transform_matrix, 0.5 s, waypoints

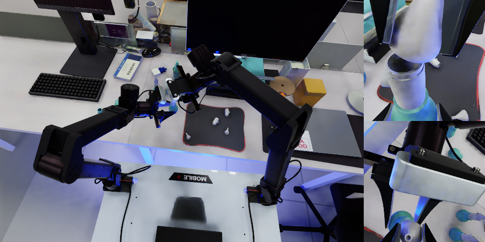R 274 83 231, -5 68 -73, 82 45 36, 20. L 279 93 149, 30 -90 -32, -95 -32 0, 38. Camera -156 32 819, 49 2 -87, 7 -100 1
right matrix: -0.571 0.819 -0.050 0.274 0.582 0.448 0.679 0.083 0.578 0.358 -0.733 0.231; gripper: 0.020
left matrix: 0.106 -0.947 0.303 0.279 -0.300 -0.321 -0.898 0.093 0.948 0.004 -0.318 0.149; gripper: 0.038

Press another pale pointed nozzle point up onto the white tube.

right matrix: -0.574 0.817 -0.053 0.274 0.577 0.449 0.682 0.084 0.582 0.361 -0.729 0.226; gripper: 0.000
left matrix: 0.106 -0.947 0.303 0.279 -0.301 -0.321 -0.898 0.093 0.948 0.004 -0.319 0.149; gripper: 0.000
